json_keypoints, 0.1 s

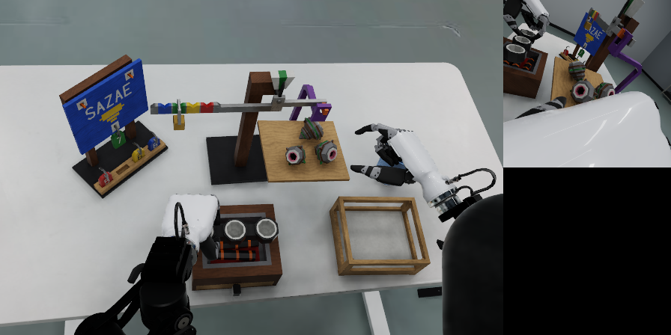R 472 -122 134, 24 96 -17, 87 -13 47, 56, tips -45 113 187, -44 185 202, -49 123 148, -68 130 137, -88 137 128. L 343 135 72, 7 -57 -82, 99 -3 10, 21, tips 36 114 189, 39 173 200, 43 125 148, 65 130 140, 85 134 133. Camera 21 201 850, 50 -15 -86, -7 -99 13
{"right": {"points": [443.2, -236.5, 154.6, 438.3, -116.5, 116.7, 504.8, -126.7, 152.2], "thumb": [-44.8, 112.6, 187.3], "index": [-43.6, 185.2, 202.1], "middle": [-49.2, 123.4, 148.4], "ring": [-68.2, 129.8, 137.5], "little": [-87.5, 136.8, 128.1]}, "left": {"points": [334.7, 203.9, 170.4, 363.4, 134.5, 74.5, 322.2, 135.8, 70.2], "thumb": [36.4, 114.1, 189.0], "index": [39.1, 172.8, 200.2], "middle": [43.3, 125.1, 147.8], "ring": [64.5, 130.0, 140.3], "little": [85.5, 134.2, 132.9]}}

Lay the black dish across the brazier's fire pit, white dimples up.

{"right": {"points": [443.2, -236.6, 154.7, 436.8, -116.5, 116.0, 506.3, -127.1, 153.0], "thumb": [-44.8, 112.9, 187.2], "index": [-43.7, 184.9, 202.1]}, "left": {"points": [336.9, 198.5, 168.5, 353.3, 127.6, 72.5, 333.4, 128.4, 70.7], "index": [39.1, 172.1, 200.2], "middle": [43.3, 125.1, 147.7]}}
